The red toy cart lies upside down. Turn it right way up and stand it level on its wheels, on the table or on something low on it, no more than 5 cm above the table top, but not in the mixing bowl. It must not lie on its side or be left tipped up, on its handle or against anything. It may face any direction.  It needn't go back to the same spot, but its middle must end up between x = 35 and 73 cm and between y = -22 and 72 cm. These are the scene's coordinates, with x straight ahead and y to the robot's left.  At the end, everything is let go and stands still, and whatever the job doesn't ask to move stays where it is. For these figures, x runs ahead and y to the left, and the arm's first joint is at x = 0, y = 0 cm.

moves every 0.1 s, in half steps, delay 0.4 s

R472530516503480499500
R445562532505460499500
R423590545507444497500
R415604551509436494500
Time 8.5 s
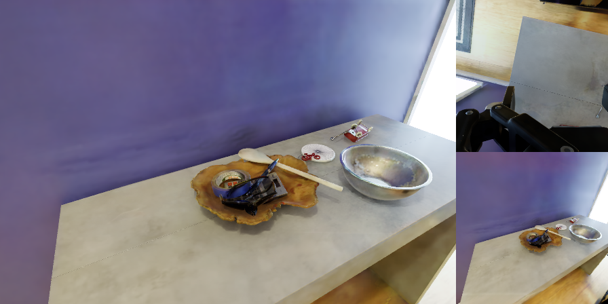C531 R664518405521598502424517438087e690429294

R414608556508432491500
R415606558509430489500
R414604560507430488500
R413604562508430486500
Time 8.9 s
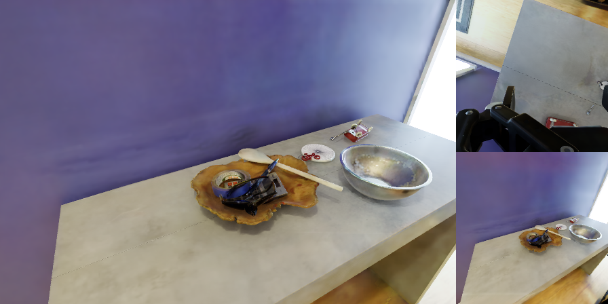C531 R654528409519598509439519423087e688429299

R413604562509432485500
R410604562509432485500
R411606565509432482500
R409604569509432482500
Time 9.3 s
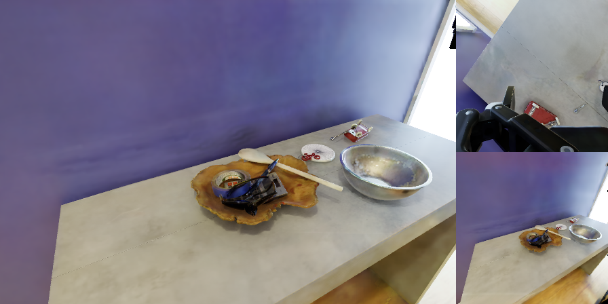C531 R642542416519596519466525409087e682428310

R410608574510434480500
R411610577511434478500
R418616581512436477500
R421620583512438477500
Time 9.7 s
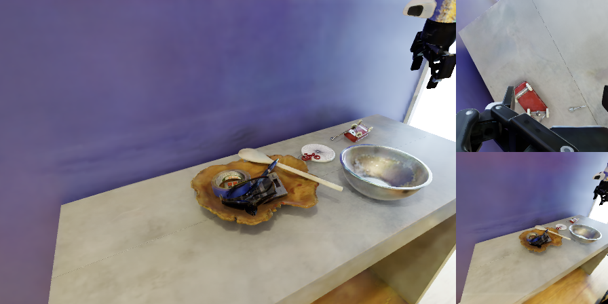C531 R628559423518593532504531405087e671430326

R448626588510450480500
R474630592509460485500
R487594574508476491500
R491558553507488497500
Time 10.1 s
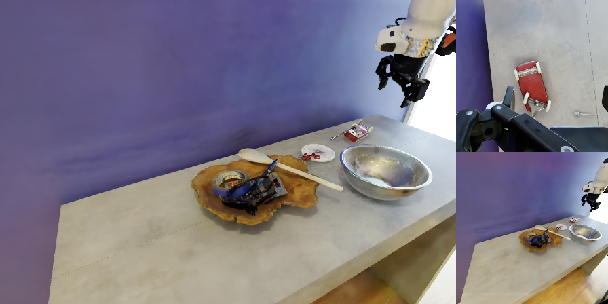C531 R619573430517590541537533413087e662437340

R486522534504496500500
R483498525505498503500
R487490518505498503500
R492490514
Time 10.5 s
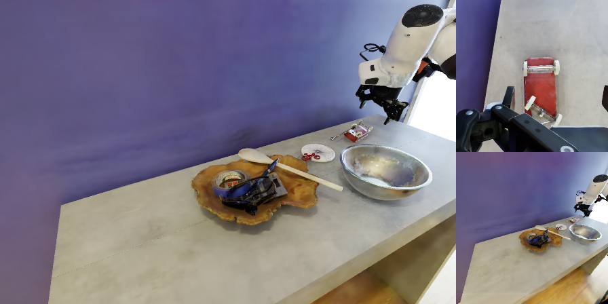C531 R616592440516587546557530423087e653447353

R495494509
R499498506
hold
hold
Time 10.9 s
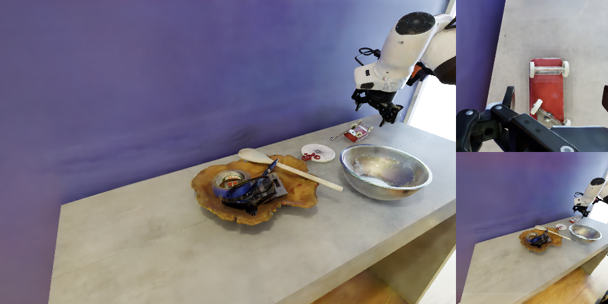C531 R614592442515587547557531424087e651450355

hold
hold
hold
R505526510
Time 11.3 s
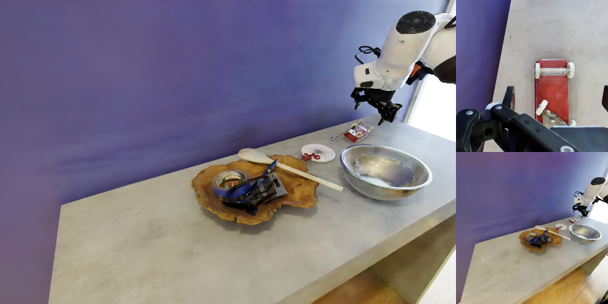C531 R614591443515586548557532425087e651450355

R513552522
R513564529500500500491
R510568534500500500491
R505554531500500500491
R499542528
R497524520
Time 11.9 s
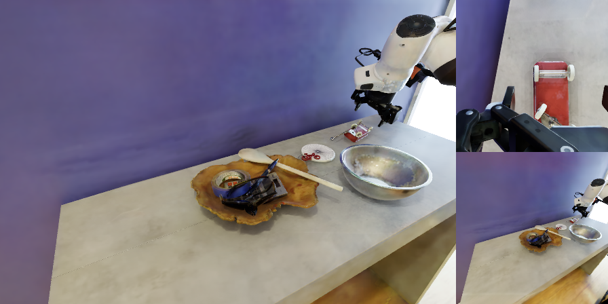C531 R616595444515586549557533425085e649452358

R496510514
R496502510
R499498506
R498498503
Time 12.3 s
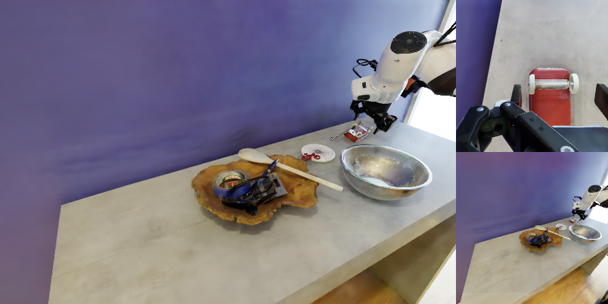C531 R617602447515586548557532425076e647458362

hold
hold
hold
hold
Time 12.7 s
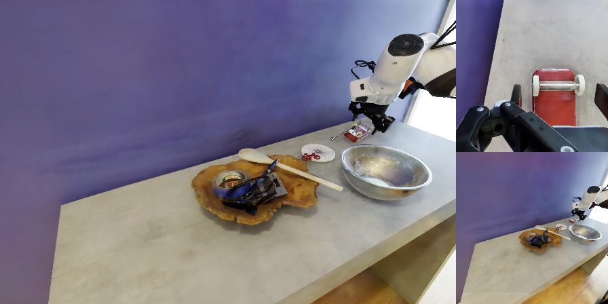C531 R616603449515586549558532425076e646459363

R502500501499500502460
R502500501499500502460
R502500501499500502460
R500500500500500500460
R498500499500500500460
R498502496500498500460
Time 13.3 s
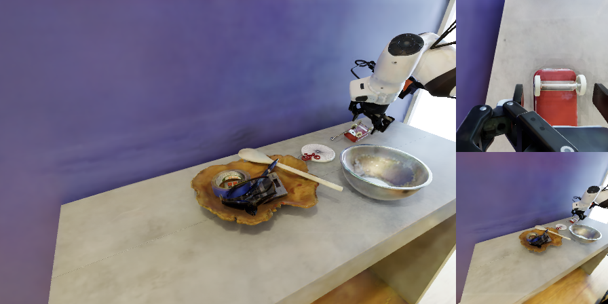C531 R616603449515586549557533425067e647459363

R498502496500500500460
R499502497500500500460
hold
hold
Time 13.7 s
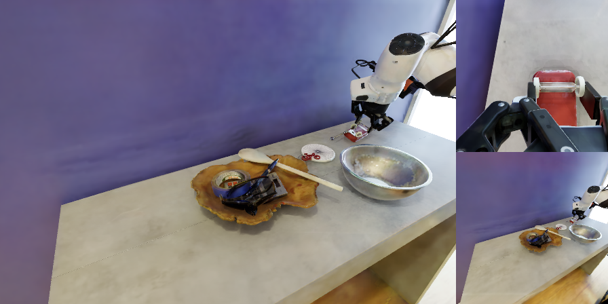C531 R617603449514586549557533425049e647459363

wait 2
R498480499
R497458498
R497430498492502490490
R500404500484502476490
R503388499477502465490
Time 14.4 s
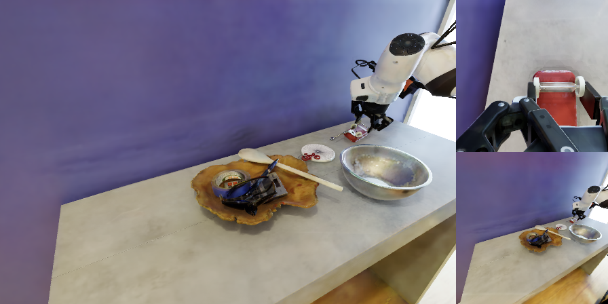C531 R616603449514586549557533425049e647458363

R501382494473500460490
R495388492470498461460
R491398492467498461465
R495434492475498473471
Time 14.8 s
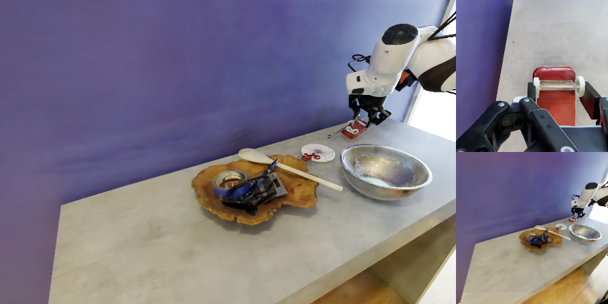C531 R614595451521587544557526422043e649455361

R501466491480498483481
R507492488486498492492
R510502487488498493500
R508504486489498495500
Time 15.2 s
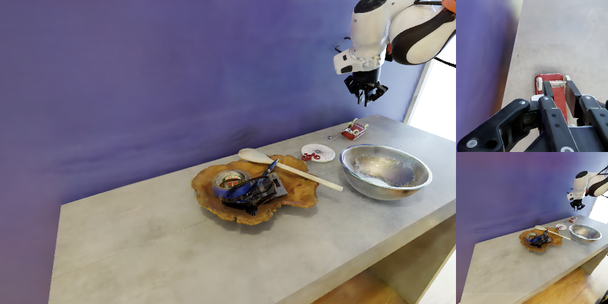C531 R612578451537586535560507420009e650451357

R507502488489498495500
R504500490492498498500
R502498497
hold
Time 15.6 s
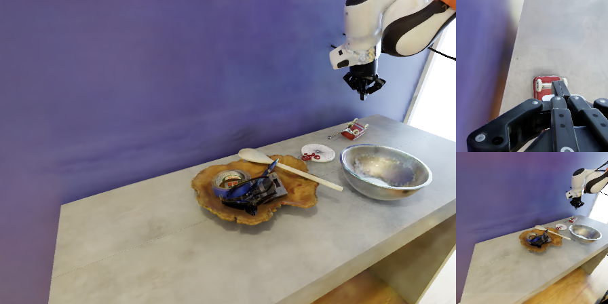C531 R612577451539586533560504420001e650451357

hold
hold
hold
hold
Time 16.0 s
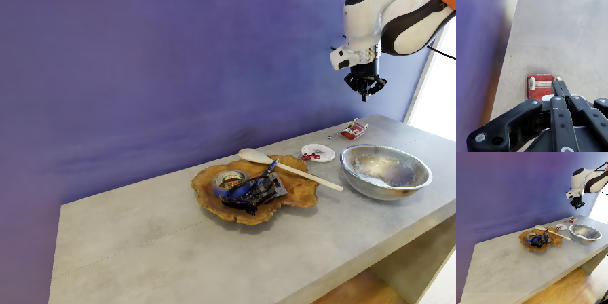C531 R613578450539587530561500421001e650452357

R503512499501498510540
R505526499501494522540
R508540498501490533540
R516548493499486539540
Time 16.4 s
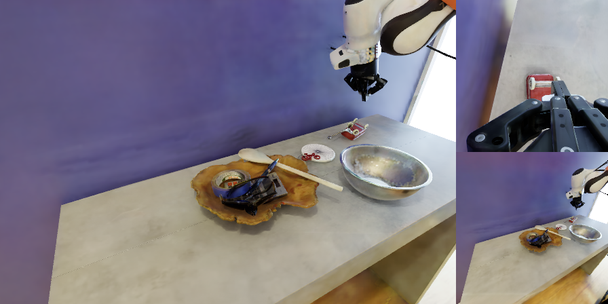C531 R613578450539587530561500421001e650452357

R521544489499486539540
R518534485500486535540
R510522483500488531540
R504510482501490522536
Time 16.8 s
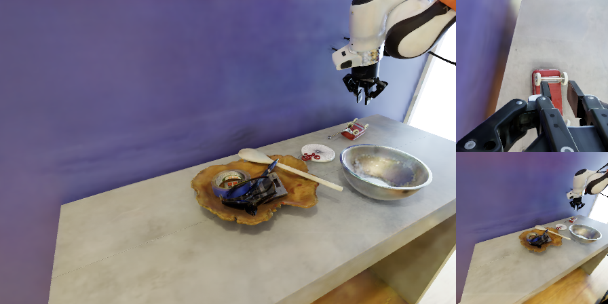C531 R612583451528591531563507423033e652452359

R502506482501492517526
R499506483501492517516
R499508483502490520507
R503512483501490522500
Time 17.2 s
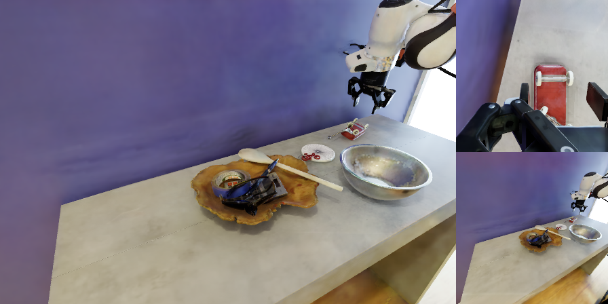C531 R615588452513594531565516425071e657452361

R505514484500490519500
R502510485501492514500
R498506485501494510500
R492502486500496507500
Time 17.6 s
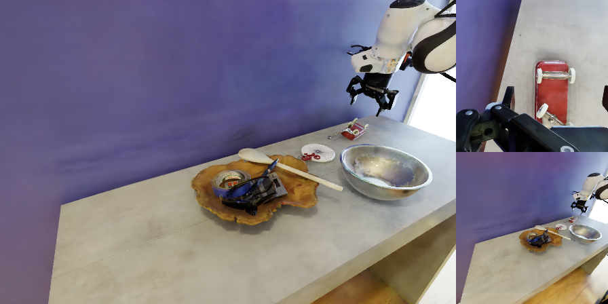C531 R615590451507595532565520427088e659452362

R491502485500496507500
R492502486500496507500
R492502486500496507500
R496500488500496504500
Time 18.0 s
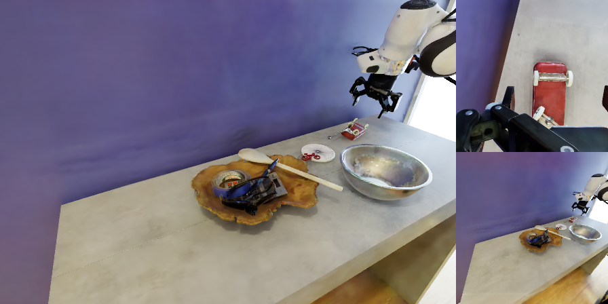C531 R616591451502595532565523428088e660452362

R498500492
R500498496
R501496498
R501496498
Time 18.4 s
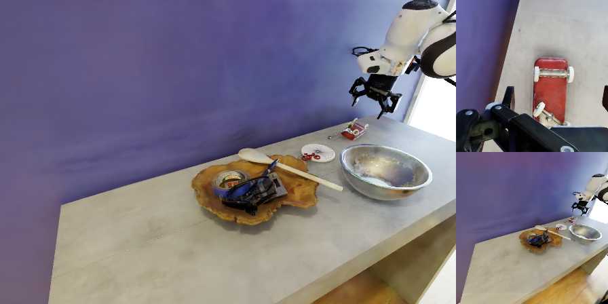C531 R615591450499595532566524428088e661452363

R500496500
R500496500
R502496501
R503496499
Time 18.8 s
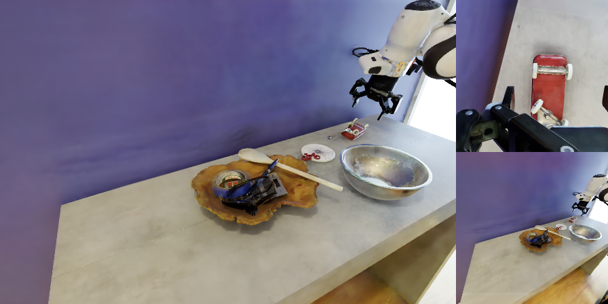C531 R615592449498595532566525429088e661452363

R503496499
hold
hold
hold
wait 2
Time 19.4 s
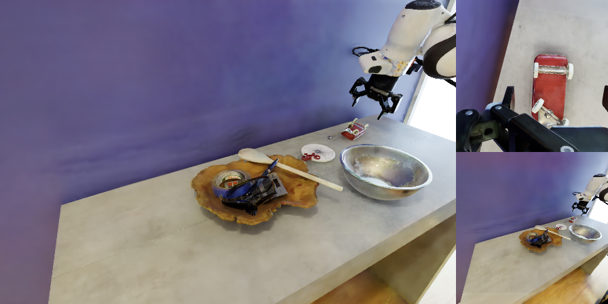C531 R615591449498595532566525429088e661452363

hold
R500528512498506499500
R499554521498510496500
R498572527498510496491
R495580535499510497491
R491572534501506498490
R487562532
R485542528
R484528526
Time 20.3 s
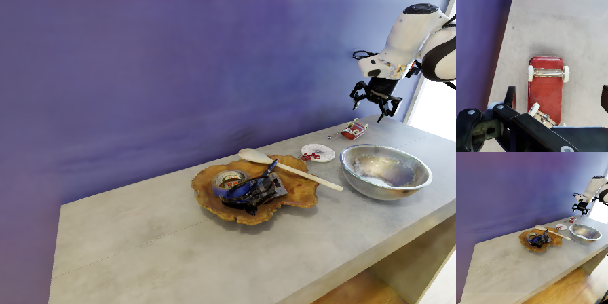C531 R616596450500595530564523427079e661454365

R484518523
R486514519
R487514518
R488514516
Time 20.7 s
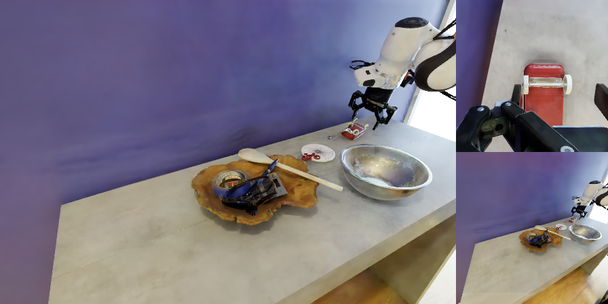C531 R617602451502596529564521426075e659459368

R487514513
R489512510
R494506506
R500502504
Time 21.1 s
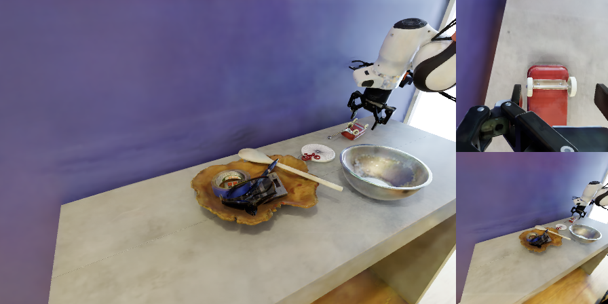C531 R616602452501595530564522426075e658459369

hold
R503496499
R502496497
R502496497
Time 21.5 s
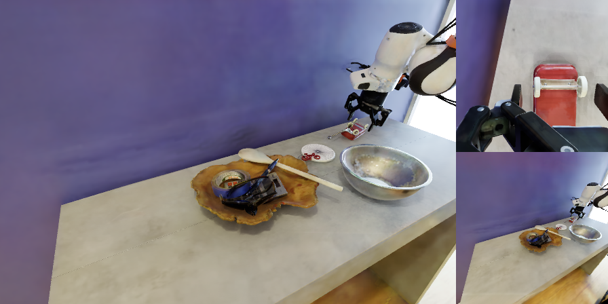C531 R615604454501595531563523426075e657461370

R502496497
R502496497
R502496497
R502496497
R502496497
R502496497
R502496497
R502496497
R502498497
R500498496
R500500496
R502500497
hold
